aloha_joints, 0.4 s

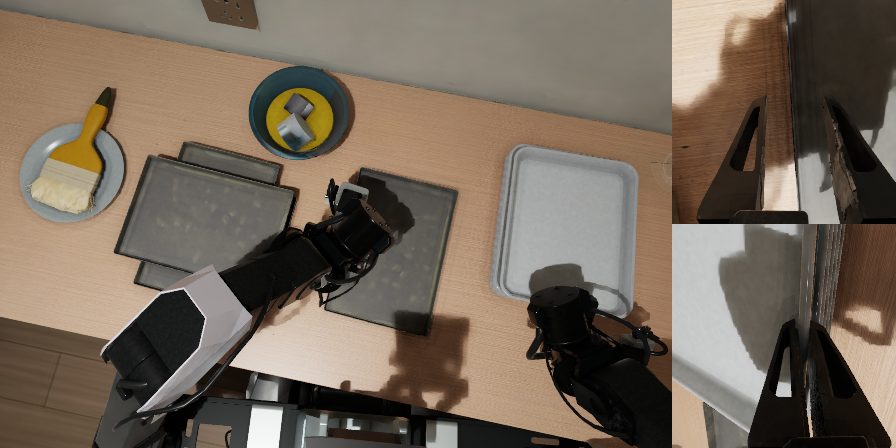R joints 26 82 -36 16 -30 118, 256 -302 71, 49 -27 -83, -85 7 -52, 5. L joints -46 119 -82 23 19 -27, 341 46 44, 42 -11 -90, -24 -97 0, 31. Camera 184 44 865, 21 2 -98, 8 -100 0
[-0.802, 2.076, -1.426, 0.409, 0.338, -0.472, 0.33, 0.463, 1.430, -0.627, 0.285, -0.523, 2.064, 0.05]

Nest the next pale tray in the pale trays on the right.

[-0.806, 2.079, -1.425, 0.408, 0.343, -0.478, 0.32, 0.466, 1.414, -0.633, 0.268, -0.534, 2.064, 0.00]
